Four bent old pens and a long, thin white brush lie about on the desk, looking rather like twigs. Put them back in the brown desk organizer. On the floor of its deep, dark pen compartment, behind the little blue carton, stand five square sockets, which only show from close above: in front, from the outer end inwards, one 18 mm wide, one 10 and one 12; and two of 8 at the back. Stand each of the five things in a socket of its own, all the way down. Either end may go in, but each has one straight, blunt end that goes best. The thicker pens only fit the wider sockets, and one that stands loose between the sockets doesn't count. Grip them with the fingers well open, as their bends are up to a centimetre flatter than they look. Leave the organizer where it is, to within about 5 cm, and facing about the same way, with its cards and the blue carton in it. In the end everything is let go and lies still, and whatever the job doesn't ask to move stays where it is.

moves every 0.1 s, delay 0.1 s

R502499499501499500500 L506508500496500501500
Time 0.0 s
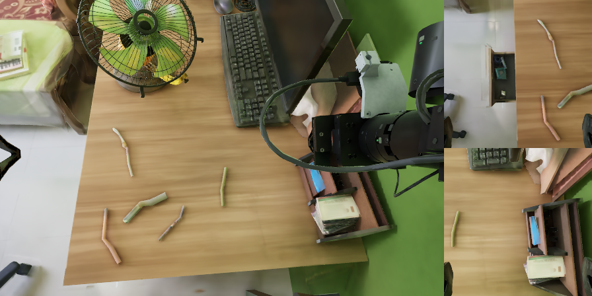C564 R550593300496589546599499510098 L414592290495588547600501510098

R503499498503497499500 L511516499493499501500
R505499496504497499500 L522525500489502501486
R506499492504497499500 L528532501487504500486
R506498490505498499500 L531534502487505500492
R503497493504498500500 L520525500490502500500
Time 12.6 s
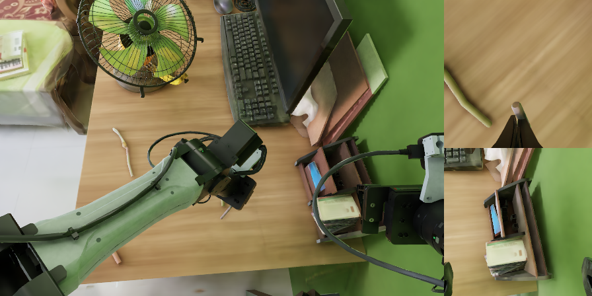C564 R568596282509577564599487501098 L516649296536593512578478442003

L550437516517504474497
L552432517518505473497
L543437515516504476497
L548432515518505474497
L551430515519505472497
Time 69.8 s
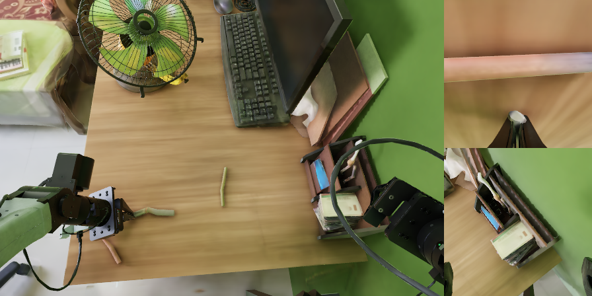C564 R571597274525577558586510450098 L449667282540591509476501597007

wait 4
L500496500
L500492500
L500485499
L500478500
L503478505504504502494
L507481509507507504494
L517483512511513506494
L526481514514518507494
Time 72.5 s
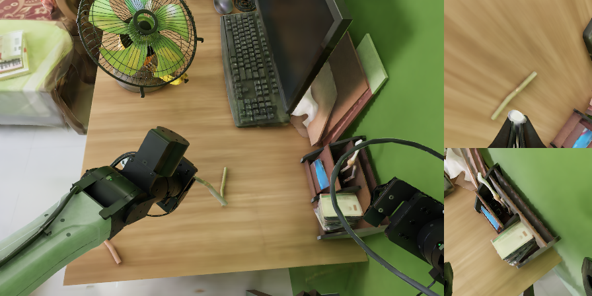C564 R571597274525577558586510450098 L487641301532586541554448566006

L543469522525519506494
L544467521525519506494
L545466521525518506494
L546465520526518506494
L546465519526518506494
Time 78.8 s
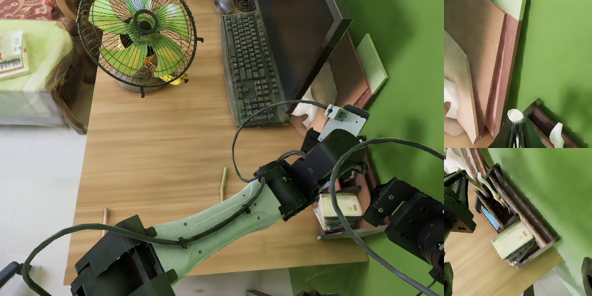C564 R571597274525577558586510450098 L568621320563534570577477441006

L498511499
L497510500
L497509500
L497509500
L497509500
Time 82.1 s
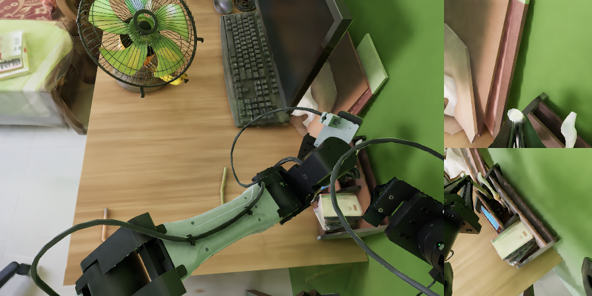C564 R571597274525577558586510450098 L569625320563532571577475442006

L499513499499500503494
L499512499499500503494
L499512500499500503494
L499512500499500503494
L498510499499500503494
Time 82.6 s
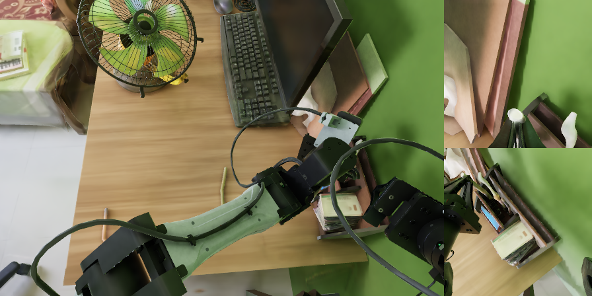C564 R571597274525577558586510450098 L569625320563531571577475442006

L498509498498500503494
L498508497498500504494
L498506496498500504494
L497506497498500504494
L498506497498500504494
L498508497498500504494
L498509498498500504494
L498509498498500504494
L498509498498500504494
L498509498498500504494
L498509498498500504494
L498509498498500504494
L499509497498500503494
L498509498498500503494
L498509498498500503494
L499505499
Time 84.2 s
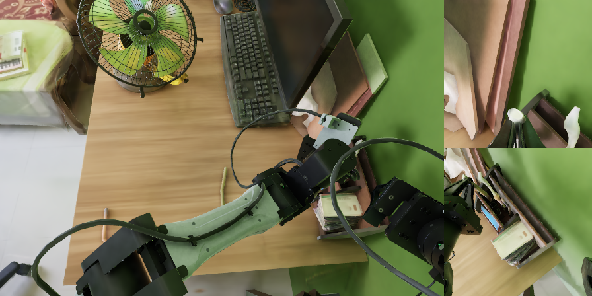C564 R571597274525577558586510450098 L568628320562534571579477443006

L502490499501501497494
L503485499502501496494
L503485499502501496494
L503485499502501496494
L503486499502501497494
L502486500502501497494
L502486500502501497494
L502486500502500497494
L502487500502500497494
L502487500502500497494
L502487500502500497494
L502487500502500497494
L501488500502500497494
L501489500501500497494
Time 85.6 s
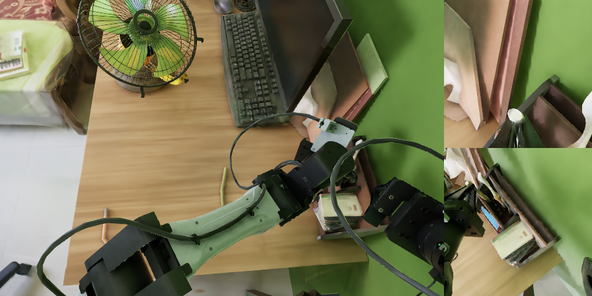C564 R571597274525577558586510450098 L568631320561537571579478443006

L500490500
L500494501
hold
hold
L500502501
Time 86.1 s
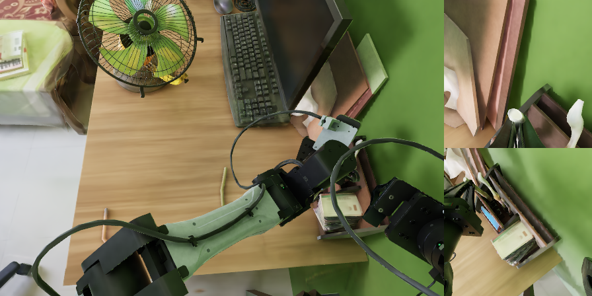C564 R571597274525577558586510450098 L568628319562534571578477442006

L500502501
L500505502499500502494
L501507504498500503494
L502510505497500504494
L503514505496500506494
L502521504496500506494
L501528504496500505495
L499538503496499506495
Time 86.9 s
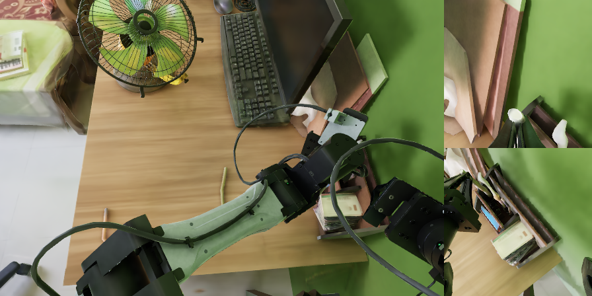C564 R571597274525577558586510450098 L569623320562534571578477442006

L499543503496499507495
L499542502496499507495
L498540503496499506495
L498537503496500506495
L498536503496500506495
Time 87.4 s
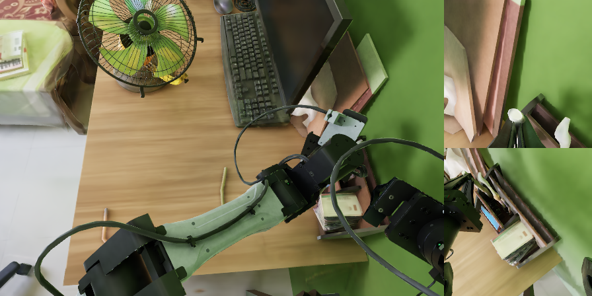C564 R571597274525577558586510450098 L570624320562534570578477442006

L498536502496500506495
L498536502496499506495
L498534501496499505495
L498533501496500506495
L497533500496500506495
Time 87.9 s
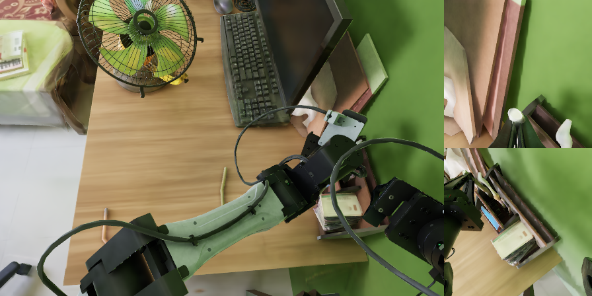C564 R571597274525577558586510450098 L570625320562533571578477442006

L497533499495500507495
L496532499495500507495
L496532499495500508495
L496532498495500508495
L496523498495500508495
L496515498495500508495
L496508498495500508495
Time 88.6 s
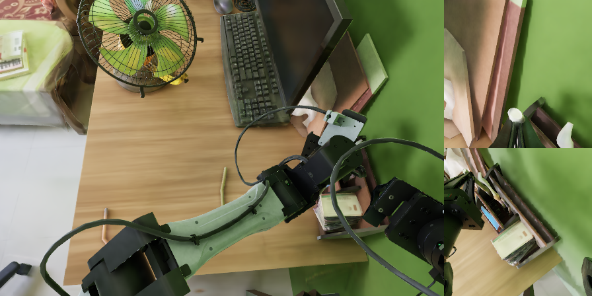C564 R571597274525577558586510450098 L570625321563532571578476442006

L495502498495500507495
L494499498496500507495
L494495498497500506495
L494494498497500505495
L494493498498500504495
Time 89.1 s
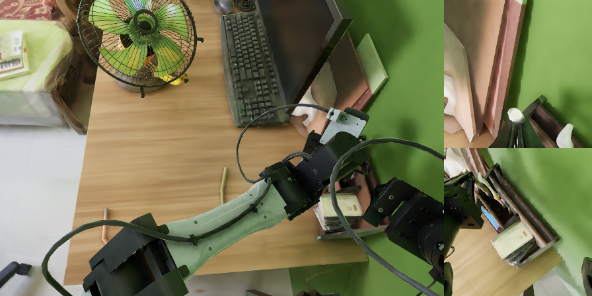C564 R571597274525577558586510450098 L570625321561536570579477443006

L495493498498500503495
L495493499499500503495
L495493499499500503495
L495493499499501503495
L495493498499500503495
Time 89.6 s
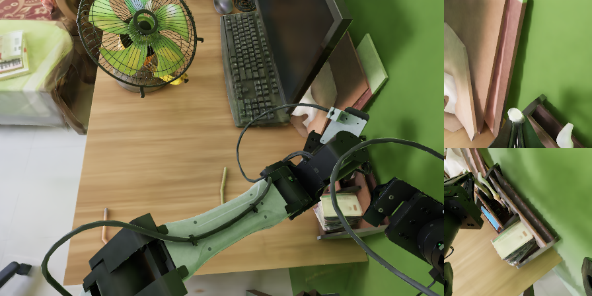C564 R571597274525577558586510450098 L570625321561537570579477443006

L495493499
L497489499
L501481499502501497495
L502481499502501496495
L502481499502501496495
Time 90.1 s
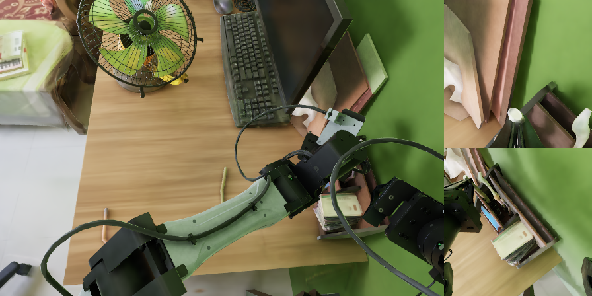C564 R571597274525577558586510450098 L568628320558543569580480444005

L502482499502501497495
L502482499502501497495
L501482500502501496495
L502483500502500496495
L502484501502500496495
L502489501502499496495
L501497503
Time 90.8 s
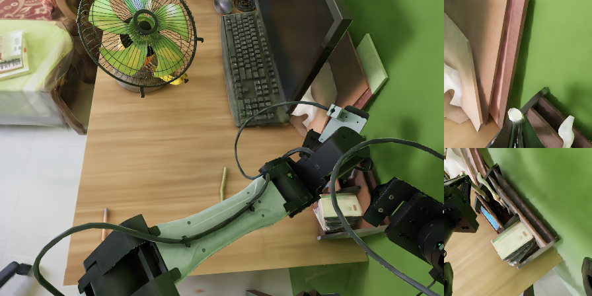C564 R571597274525577558586510450098 L568624320560542568579479443005

L502503503
L501504503
L501505502
L500506502
L500508502
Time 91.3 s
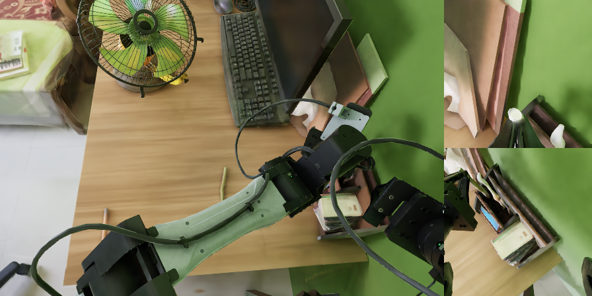C564 R571597274525577558586510450098 L569622320561539569579478442005

L499509501
L499510501
L499510501
L499510501
L499510500
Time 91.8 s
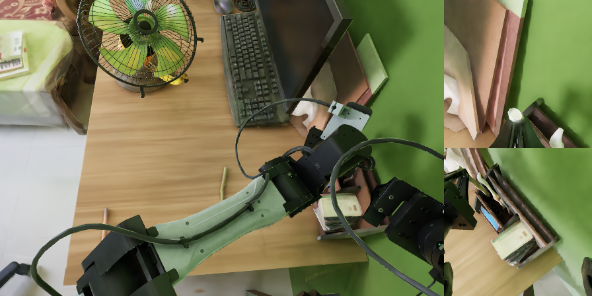C564 R571597274525577558586510450098 L569621320561538569579477443005

L500510500
L500510500
L500509500
L500507500
L500504500
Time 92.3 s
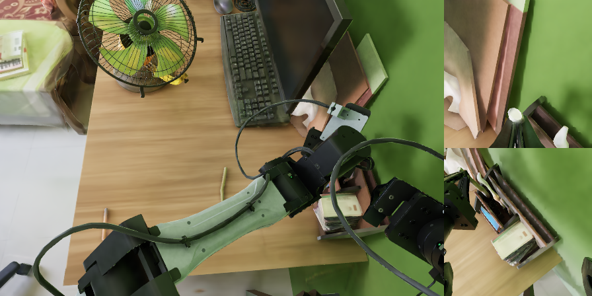C564 R571597274525577558586510450098 L569623321561539569579478443005

hold
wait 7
L498501498
L496502497
L495503496
L495499496
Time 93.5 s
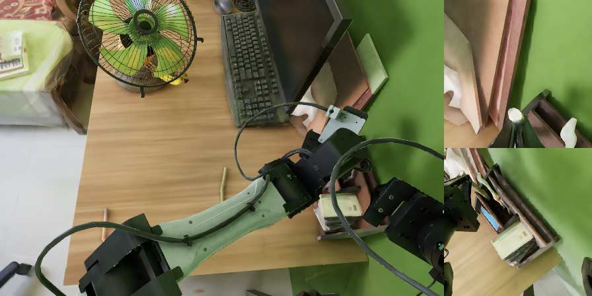C564 R571597274525577558586510450098 L568626320560542569580479444005

L498491498502500497495
L498488498502501497495
L498488498502501498495
L499488498
L499489498
